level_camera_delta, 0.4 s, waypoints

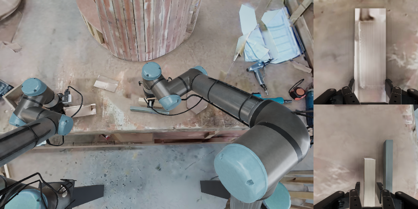R -6 938 382, 0 100 0, -12 0 -99, 36. L -461 974 329, 0 100 0, 15 0 -99, 64. Camera 985, 2 93 36, 100 -2 0

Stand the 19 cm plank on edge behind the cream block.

R500457500501500500499 L500457500501501499459
